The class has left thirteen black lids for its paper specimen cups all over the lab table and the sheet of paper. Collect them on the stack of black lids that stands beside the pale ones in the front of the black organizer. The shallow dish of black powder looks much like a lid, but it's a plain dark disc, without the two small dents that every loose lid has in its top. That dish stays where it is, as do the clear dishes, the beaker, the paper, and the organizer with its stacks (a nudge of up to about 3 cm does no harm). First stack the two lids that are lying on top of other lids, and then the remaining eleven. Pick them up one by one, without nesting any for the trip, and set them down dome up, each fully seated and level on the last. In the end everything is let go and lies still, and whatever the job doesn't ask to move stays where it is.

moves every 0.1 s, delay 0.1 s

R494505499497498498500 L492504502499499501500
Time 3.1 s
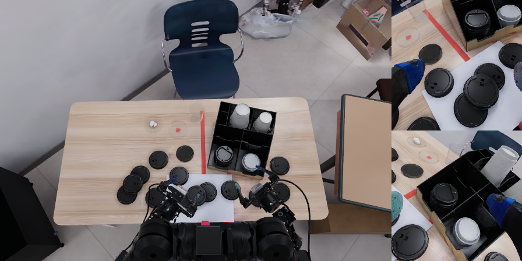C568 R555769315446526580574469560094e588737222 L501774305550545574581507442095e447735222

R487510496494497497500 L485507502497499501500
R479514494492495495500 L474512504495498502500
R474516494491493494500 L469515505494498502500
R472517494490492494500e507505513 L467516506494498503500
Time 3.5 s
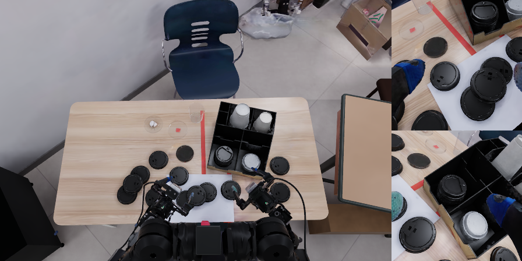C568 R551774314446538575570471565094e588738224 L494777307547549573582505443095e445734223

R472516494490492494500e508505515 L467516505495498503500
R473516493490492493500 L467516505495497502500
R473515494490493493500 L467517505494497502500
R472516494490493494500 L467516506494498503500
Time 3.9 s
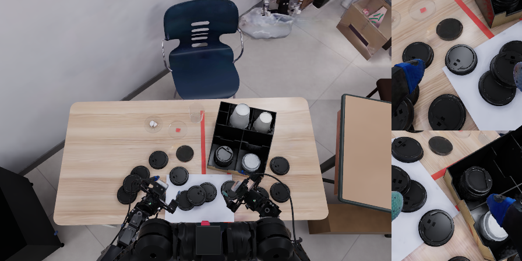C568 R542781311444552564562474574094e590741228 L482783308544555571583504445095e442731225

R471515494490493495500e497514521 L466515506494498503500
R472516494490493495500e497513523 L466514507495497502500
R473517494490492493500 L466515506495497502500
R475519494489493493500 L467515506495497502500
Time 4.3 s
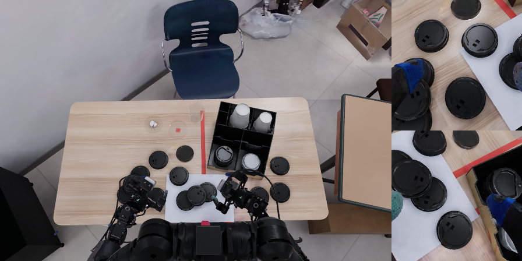C568 R530788308445568548551482584094e587747236 L467791310540564566585502447095e439730229

R472517494489493494500 L466515507495497503500
R475517494490493494500e489512526 L469514507495498502500
R477515495492494495500e493508526 L473513505495498501500
R485513496494495495500 L481511502496498501500
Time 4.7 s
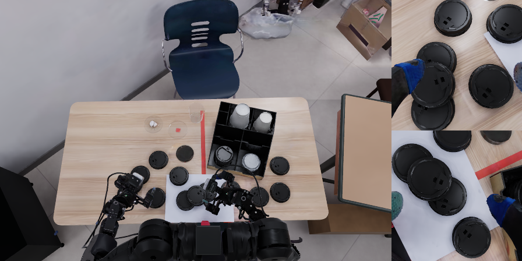C568 R520795306448579532542491590094e581753245 L454796313535570563587502450095e437731234

R486510497495496497500 L485509502497498501500
R488509497495497497500 L488507501497499500500e494496511
R489508497495497497500 L488506501497499500500e493494511
R491506497496497498500e499501514 L490506501
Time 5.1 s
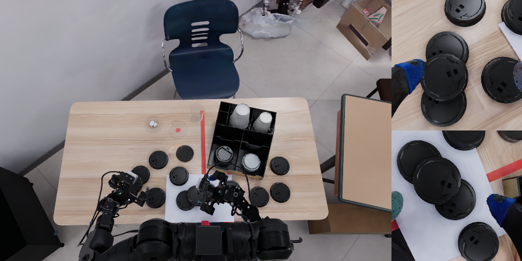C568 R516799305451584525538495592094e578755250 L447799314533572561588501452095e436731237

R493505498498497499500e502500513 L494505501498500500500
R496506499499498498500 L495504500
R497507498498499497500 L495504500498500500500
R496506498497498497500 L494505499e496495506
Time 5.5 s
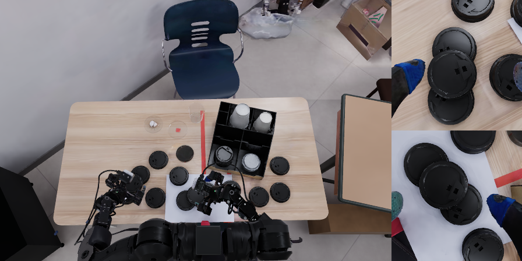C568 R513801303452585520535498594094e577755254 L444801315532573560588500453095e435731240

R493504499498498498500e498500510 L495504500499499500500e495494507
R496503499e501500508 L496503499
R499502499
R501502499
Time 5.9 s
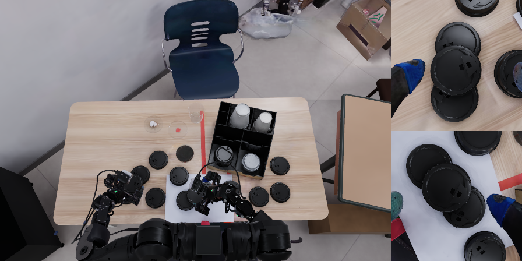C568 R511801303453586517533499594094e576756256 L442802315531575559588500453095e434730241

R501502499
R501502499
R500502499
R500502500
hold
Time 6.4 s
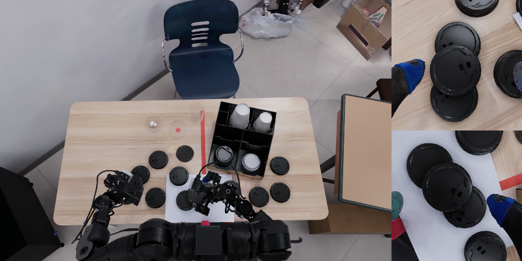C568 R511802303453587517533499594094e576756257 L442802314531575559588500453095e434729241

hold
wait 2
R497508500
R494515501
R493521500499501500500
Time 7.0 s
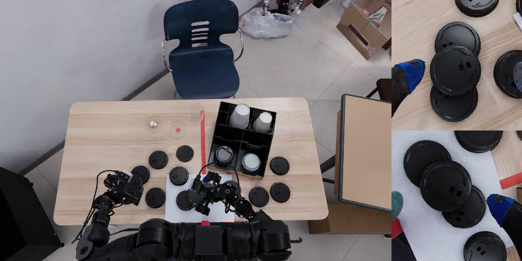C568 R511805303454587517533499594094e575756257 L442802314531575559588500453095e434729241

R492522501
R495520500
R497517500
R499514500
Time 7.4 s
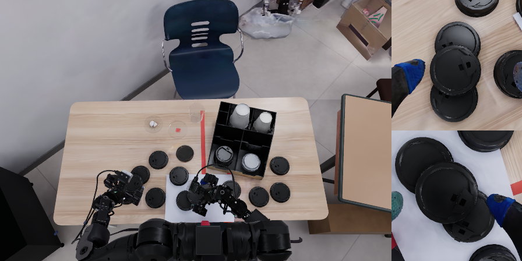C568 R509812303454587517534500594094e573757258 L442802314531575559588500453095e434729241

R499513500
R499509500
R499506500
R498503500500500501468
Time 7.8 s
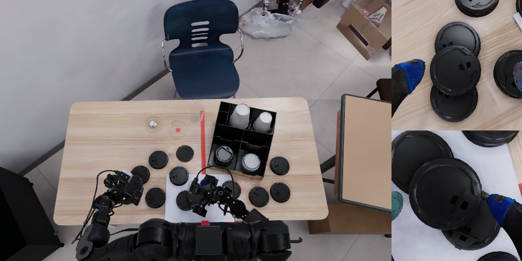C568 R509817303454587517534500594094e572757258 L442802314531575559588500453095e434729241

R498501500500500501468
R498500501500500501481
R498499501500500500488
R501489504500503500488
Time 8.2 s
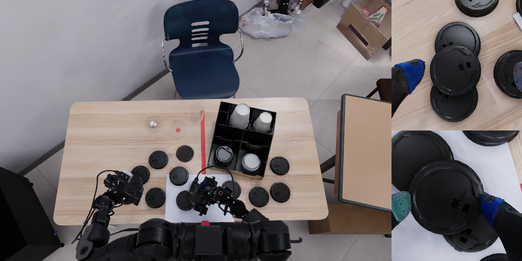C568 R509818303454587517534500594075e571757258 L442802314531575559588500453095e434729241

R504478508500505501488
R502482508501503501490
R503494505
R502499501
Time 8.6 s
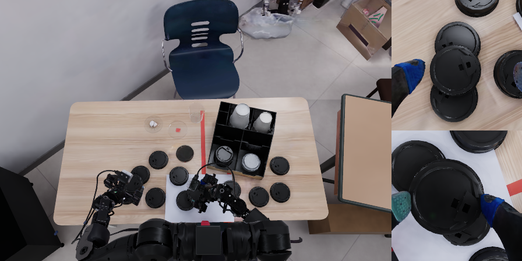C568 R509813305454587518537500593075e572757258 L442802314531575559588500453095e434729241

hold
R505496506500508500490
R510491512500515500490
R511489515500518501490
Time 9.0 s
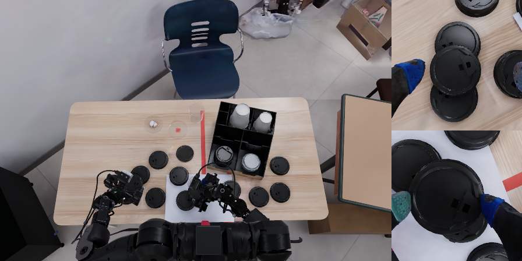C568 R511812307457587522544499590075e572757258 L442802314531575559588500453095e434729241

R511489517501519501490
R511491517500519501490
R510491517500519501490
R511492518500520500490
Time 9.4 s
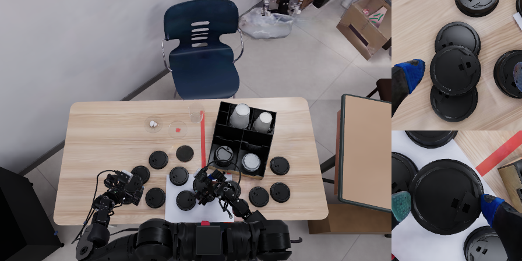C568 R516809314464587532566499575075e570757255 L442802314531575559588500453095e434729241

R511492518500519501490
R511492518500519501490
R512492518500520500490
R511492518501519501490
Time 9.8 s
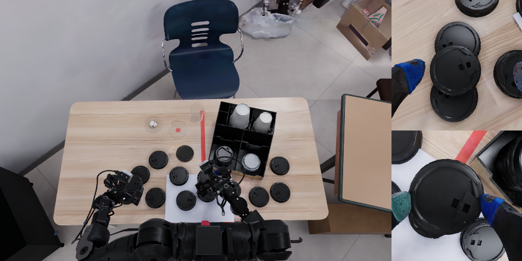C568 R521806321475588541584499554075e567758255 L442802314531575559588500453095e434729241

R512493518501519501490
R513493520500519500490
R512493519500519500490e495499515
R512494518500519500490e498499516
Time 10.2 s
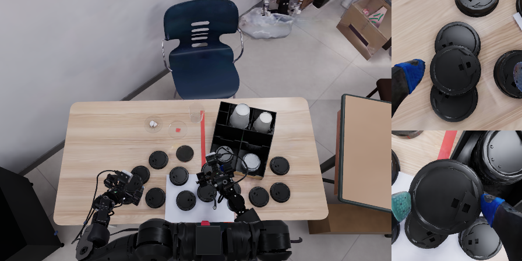C568 R526803329486587547596500529075e562758257 L442802314531575559588500453095e434729241

R509495515500515500490
R507497510499511500490
R504497508499509501490
R506497509500509500490
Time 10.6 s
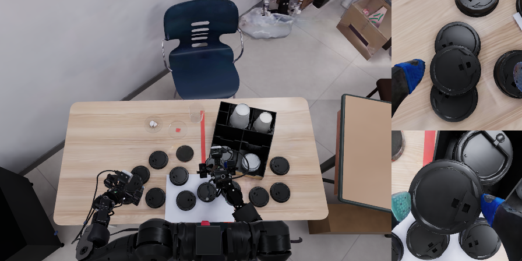C568 R529801334496587549600500509075e561758261 L442802314531575559588500453095e434729241

R505498507500508500490
R504498506500507500490
R503499504500505500490
R503499505500505500490
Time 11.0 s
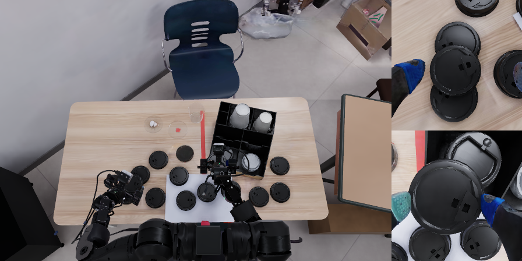C568 R531800337501587549600499500075e559758263 L442802314531575559588500453095e434729241

R504499505499506500490
R504498505499505501490
R502499503500503501490
hold
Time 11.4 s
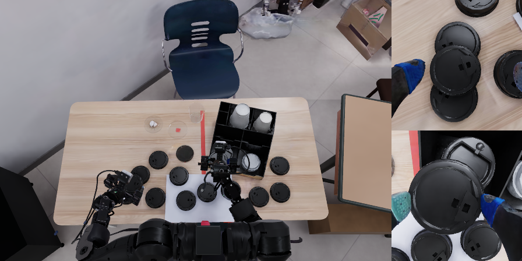C568 R533800338504587549600499494075e557757265 L442802314531575559588500453095e434729242

hold
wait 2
R504500505 L498505502
R509501511 L495510504499501500500
R514501518500501499490 L494515505
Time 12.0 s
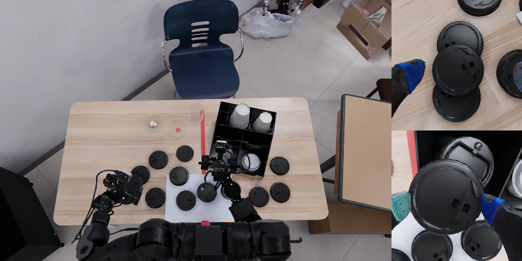C568 R533800339504588548600500492075e557757266 L441803315531575559588501453095e434730242

R516501521500502499490 L494519505
R517503520 L495520503500500499500
R515506518 L497518502e504508515
R511509511500501499490 L499516501e502504513
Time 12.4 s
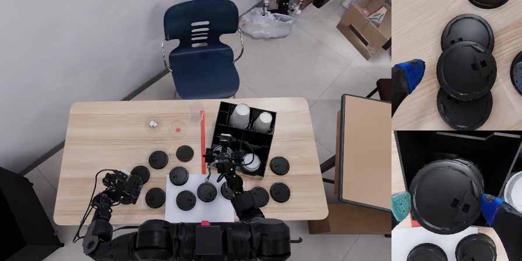C568 R538801347505588548599500490075e557756271 L439810317532575558588500452095e437736247

R507510505 L500514500
R502511501 L499512501
R501511501 L502513500
R500509501e505499503 L502511500
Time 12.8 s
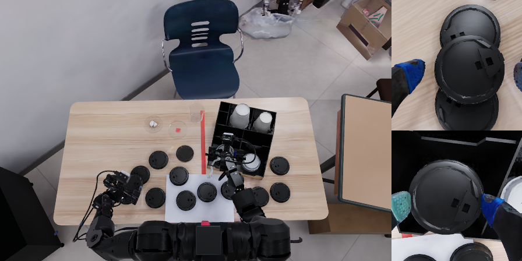C568 R541805349507588548599499489075e558755272 L438815317531575558588501452095e438738250

R499507501e505499503 L503508500
R502504502 L503505500500501499466
R503503501 L503502500500501499466e498497506
R501501500501500500514 L503501500500500499480e496495505
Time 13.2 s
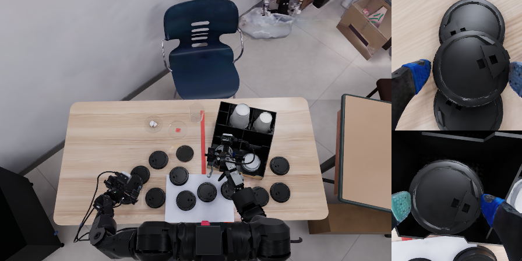C568 R540808349505588548599500489075e558755273 L438817317532574559588500452078e439740252

R501500500500500500511 L501502497499501501487
R503489500500500500507 L508491498499501501488
R505479499 L514480500499501500488
R504483501 L512483501
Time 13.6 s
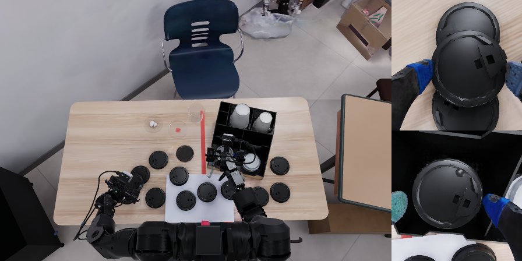C568 R541806348505588546599500488085e559755273 L440815317531575558588500452075e437737252

R501492502 L506493501
L502500499
hold
hold
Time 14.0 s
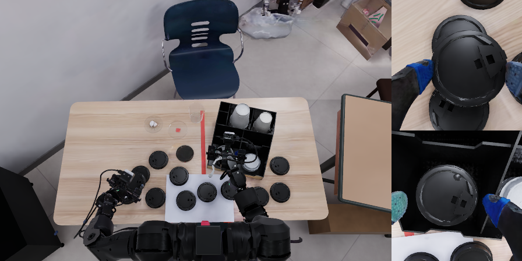C568 R541803349505588548599501488085e560755273 L442812317533575558587500451075e435735250

R508493497 L512495501
R515487493 L524491501
R521488491501500499510 L535489501500502499490
R523491489502499499510 L537490501500503499490
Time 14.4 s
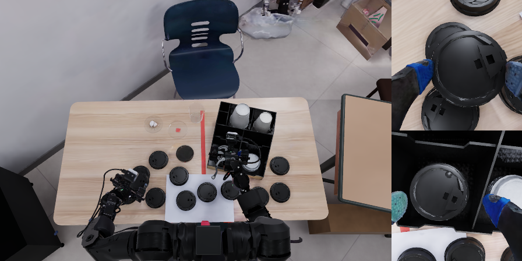C568 R545800347506588548599500489087e563755271 L447810318532575558588500452075e435733249

R526494488502500500506 L537491502501503499490
R526496488 L537492502
R525497488 L538493500500502499490
R526498488501500500500e510501481 L541493499500503498490
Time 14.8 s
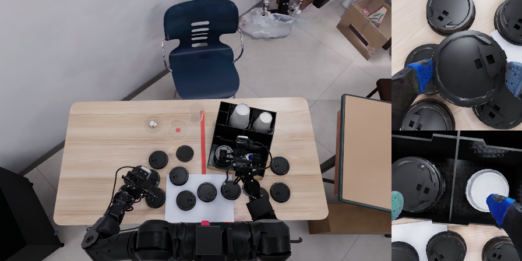C568 R555798343506587550599500488094e570756265 L460807319532575558586502450075e435733248

R526499488e509500481 L541494500500503498490
R527499489501501500500 L540494501500503499490
R528498492502501499500 L540494503500503499490
R528499493 L540493506500503498490
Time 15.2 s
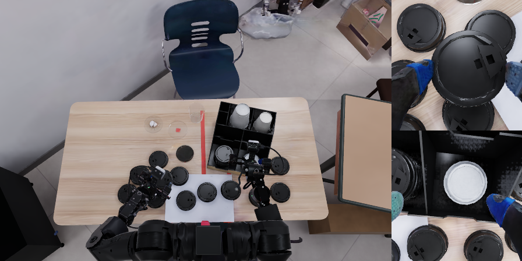C568 R565797338506586550599500488094e575756259 L475805319534576556585501447075e437737248

R528500494502500500500 L540494506500503498490
R529499495 L539494507
R530499496 L539494508501502499490
R530500497502500499500 L539494510501503499490
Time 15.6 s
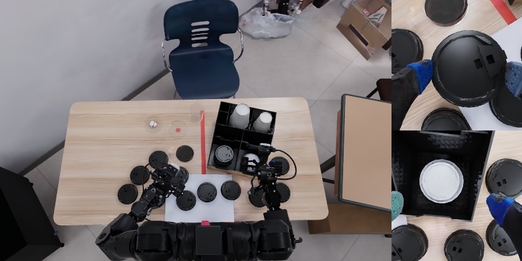C568 R576797336506585552599500488094e581754254 L489803322536575555583501445075e443744251

R530501498 L538495512500503498490
R530504497501501500500 L537496513
R530503500 L535497513500502500490
R531504500 L535498512500503500490
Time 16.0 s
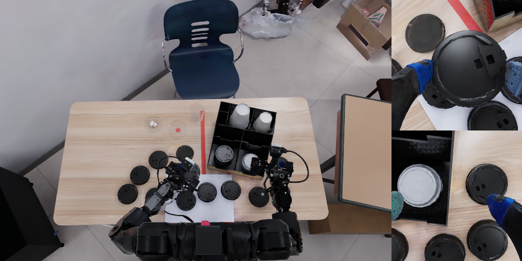C568 R587797336506583555599500488094e585752253 L504801327538575554582500442075e450750257

R531504500501501499500 L535497514
R531505501 L535498513500502500490
R528507501 L534498513500503500490
R525507501501501500500 L529499511
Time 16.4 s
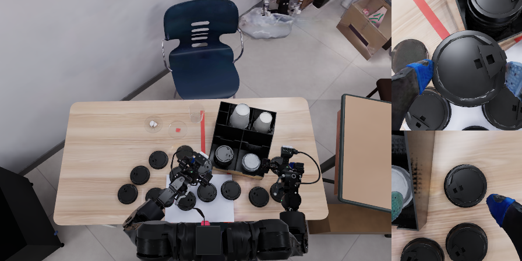C568 R599800336507583555599499488094e588750253 L517800333540574554580500440075e460754265

R519505501 L522499508
R513507500 L518499506500502500490
R509507501 L516500505
R508507501501501500500 L514499505
